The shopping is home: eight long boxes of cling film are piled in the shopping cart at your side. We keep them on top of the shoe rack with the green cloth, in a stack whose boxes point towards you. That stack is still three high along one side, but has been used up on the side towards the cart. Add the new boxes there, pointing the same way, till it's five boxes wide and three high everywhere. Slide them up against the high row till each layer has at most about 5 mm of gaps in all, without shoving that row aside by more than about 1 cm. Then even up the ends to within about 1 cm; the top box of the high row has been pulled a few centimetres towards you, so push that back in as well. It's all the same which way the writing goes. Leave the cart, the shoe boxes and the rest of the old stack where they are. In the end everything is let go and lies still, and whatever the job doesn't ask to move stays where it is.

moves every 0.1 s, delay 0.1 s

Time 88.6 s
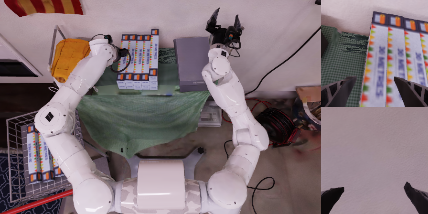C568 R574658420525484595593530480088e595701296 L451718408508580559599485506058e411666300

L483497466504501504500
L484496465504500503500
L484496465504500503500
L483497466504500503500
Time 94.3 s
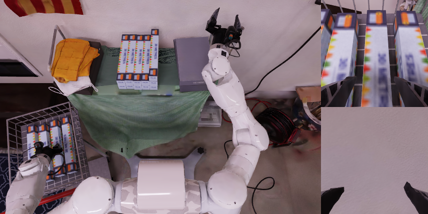C568 R574658420525484595593530480088e595701296 L360775304484578560596499527058e394677207

L499512500
L498509500
L498508500
L498508501
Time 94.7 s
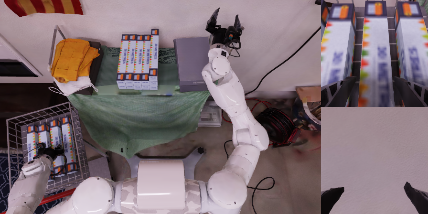C568 R574658420525484595593530480088e595701296 L361778304484579560596499527058e393678209

L498508500499499501500
L497508500
L498505500
L498502500
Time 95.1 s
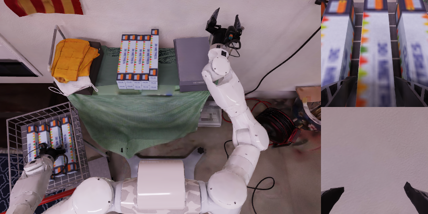C568 R574658420525484595593530480088e595701296 L361781305484579559596499527058e392678211

L497500500
L497500500
L497500499
L498500500
L498500500
L498500499
L498500499
L498500499
L498500499
L498500499
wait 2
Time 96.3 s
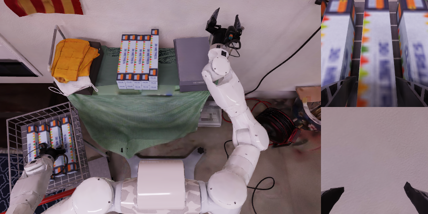C568 R574658420525484595593530480088e595701296 L360782305483579559596500527058e392679211

hold
L499500500500500500460
L499500500500500500460
L500500500500500500460
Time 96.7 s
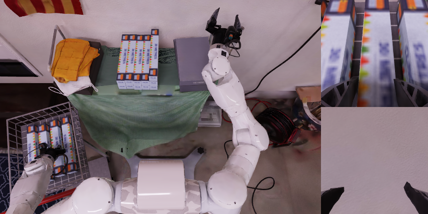C568 R574658420525484595593530480088e595701296 L360782305483579559596500528038e392679211

L500500500500500500464
L500500500500500500464
L500500500500500500465
hold
L500497500
L500494500
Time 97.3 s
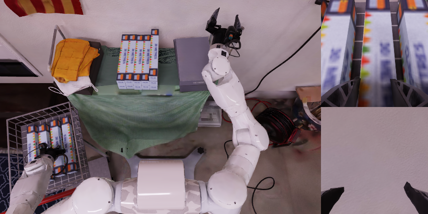C568 R574658420525484595593530480088e595701296 L360781305483579559596500527037e393678210

L499471500
L499449500
L499438501
L500439499
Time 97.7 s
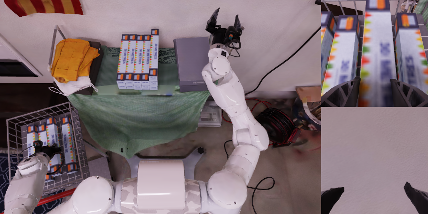C568 R574658420525484595593530480088e595701296 L360765305483579558596500528037e396674204

L507440501501502500490
L513440504502503500490
L528448509505506500490
L539456512507508501490
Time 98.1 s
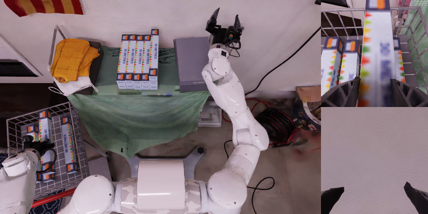C568 R574658420525484595593530480088e595701296 L365742307485577562597500524037e402670197

L548463513508510501490
L549464515508510501490
L549465515508510500490
L549464516508510501490
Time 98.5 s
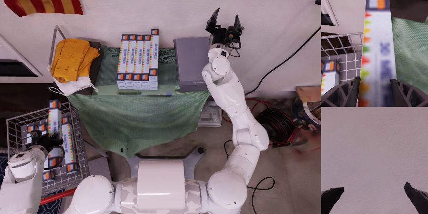C568 R574658420525484595593530480088e595701296 L382730312492571569599500512037e406669192

L549464515508510501490
L549464515509510501490
L527478509505506501490
L508491503
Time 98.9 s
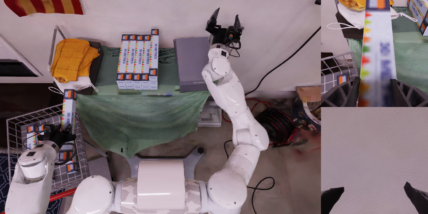C568 R574658420525484595593530480088e595701296 L402716317502564577600500498037e409670190

L499498501
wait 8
L501499501
L510496512
L519494523
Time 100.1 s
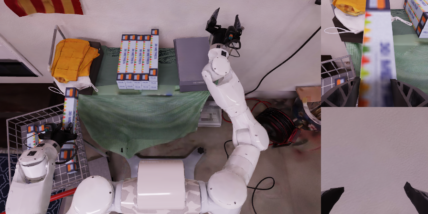C568 R574658420525484595593530480088e595701296 L402716319501564577600500499037e406671192

L526492528
L526492528
L526492529
L527492529
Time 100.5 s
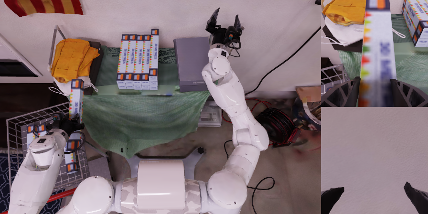C568 R574658420525484595593530480088e595701296 L411713330501564577600500499037e397672204

L527492529e476496542
L526493529e478496545
L525496527
L526496527498501500490
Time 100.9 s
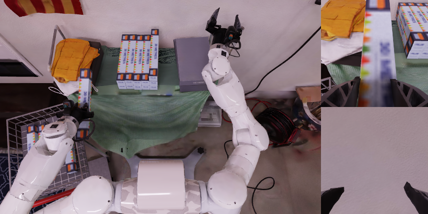C568 R574658420525484595593530480088e595701296 L420710341501563577600500499037e388672221

L527496528
L528496529
L528497528498502500490
L527497528497501500490
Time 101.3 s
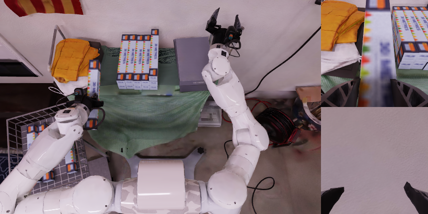C568 R574658420525484595593530480088e595701296 L428708351501565576600500499037e384673238

L527497528497501500490
L528496529
L528496529498501500490
L527497527497501500490
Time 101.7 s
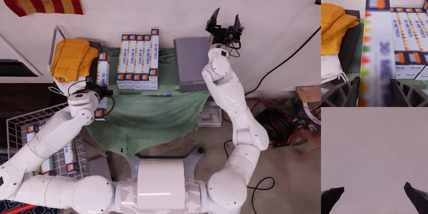C568 R574658420525484595593530480088e595701296 L439707363501569573600500499037e386674261

L527497528497501500490
L527498528496501501490
L527499527496501501490
L528499527496501500490
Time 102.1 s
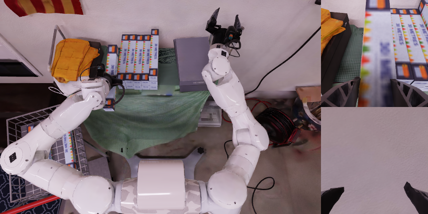C568 R574658420525484595593530480088e595701296 L449706375501572569600500498037e392674278

L527500527496501500490
L526500526496500501490
L526500526496500501490
L528499527496501500490
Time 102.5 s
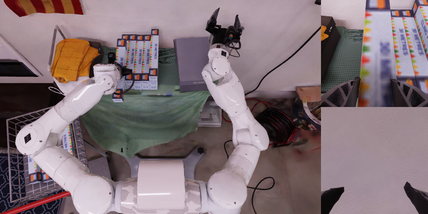C568 R574658420525484595593530480088e595701296 L459707385501576565600500499037e402672292

L527500527496501500490e530485527
L526500527496500501490e531483526
L526497528497500501490
L528498527497501500490
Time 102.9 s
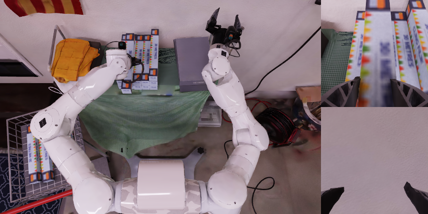C568 R574658420525484595593530480088e595701296 L467707395501580560600500499037e413669301

L526504528496501500490
L523507529497501500490
L521508530498500500490e539492516
L517513529e538494514
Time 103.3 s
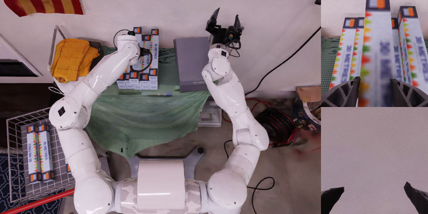C568 R574658420525484595593530480088e595701296 L476709408501583556600500499037e429667310

L512514530
L510516527499500500490
L508514516
L506517506
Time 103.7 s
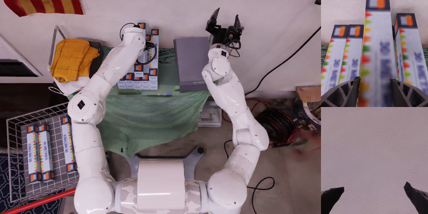C568 R574658420525484595593530480088e595701296 L480713419501583556600500499037e441667314

L503519502
L501521500e501502500
L501517500e501499500
L500511501
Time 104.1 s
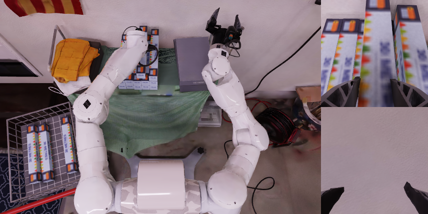C568 R574658420525484595593530480088e595701296 L480721419501583556600500499037e443668315

L501508501
L501509500
L501510500
L502510500
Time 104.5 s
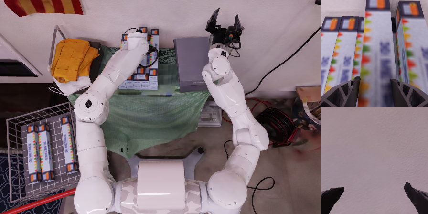C568 R574658420525484595593530480088e595701296 L481723420501583556600500499037e444669315

L502510500
L501508499
L500505499
L500503499e501496500
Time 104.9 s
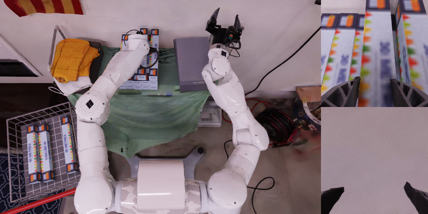C568 R574658420525484595593530480088e595701296 L481725420501583556600500499037e444669315

L500502500e501496500
hold
hold
hold
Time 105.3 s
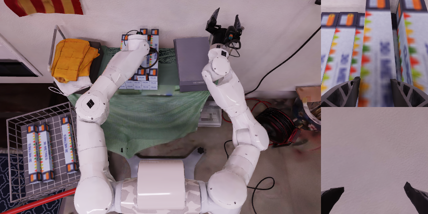C568 R574658420525484595593530480088e595701296 L481725420501583556600500499037e444669315

hold
hold
hold
L500500500500500500521
L500500500500500500521
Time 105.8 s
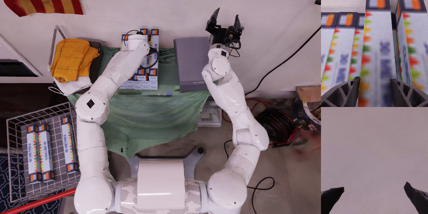C568 R574658420525484595593530480088e595701296 L481725420501583556600500499039e444669315

L500500500500500500518
hold
hold
hold
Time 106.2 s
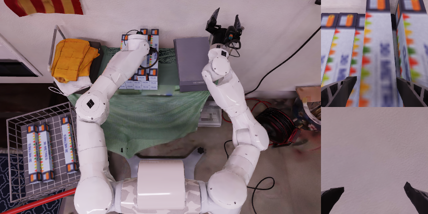C568 R574658420525484595593530480088e595701296 L481725420501583556600500499057e443667314

hold
L498481494
L496461488
L485464482503499500500
L477481477504499500500
L472495472503500501500
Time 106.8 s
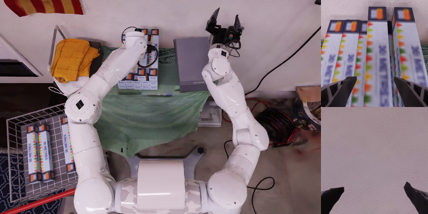C568 R574658420525484595593530480088e595701296 L479715412502582557600499498057e433664311

L471495472504499501500
L471497471504499500500
L471499472503500500500
L470499472503499501500
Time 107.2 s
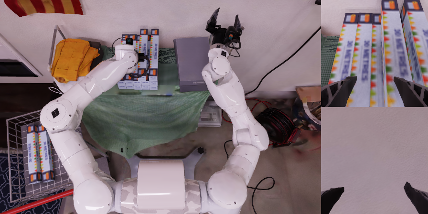C568 R574658420525484595593530480088e595701296 L470714401502579561600499497057e416664303

L470499471504499501500
L472499471504499500500
L471500471503499500500
L471499471503499501500
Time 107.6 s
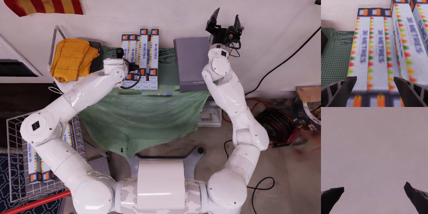C568 R574658420525484595593530480088e595701296 L460714390503576565600499497057e403665293

L471499472503499501500
L472499472503499500500
L472500471504498500500
L473500471504499499500
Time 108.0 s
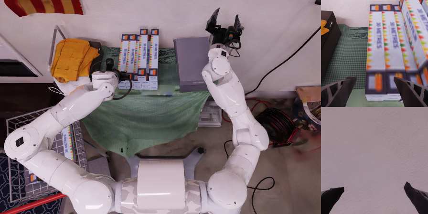C568 R574658420525484595593530480088e595701296 L450713378501572569600500498057e394668280

L474501470503499499500
L472502471502499500500
L474502472502499500500
L473503473502498500500
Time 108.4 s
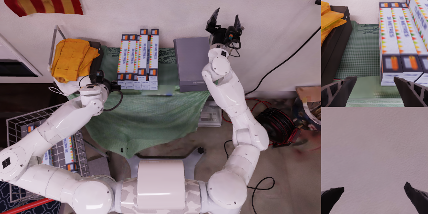C568 R574658420525484595593530480088e595701296 L441714367502569572600500497057e387671264

L472505473502498499500
L472507473
L470510473500497500500
L470512474500497500500
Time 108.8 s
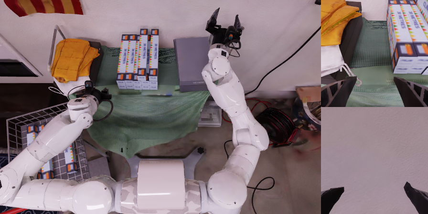C568 R574658420525484595593530480088e595701296 L431716357501568574600500499057e384675247

L471513475
L470514476499496499500
L469515477498495499500
L471516477498496499500
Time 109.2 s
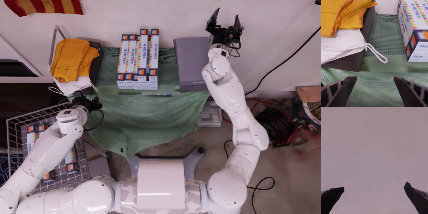C568 R574658420525484595593530480088e595701296 L420720349499568573600500502057e385678232

L471517478498496500500
L470518478498496500500
L471518480497496499500
L469519479497496499500
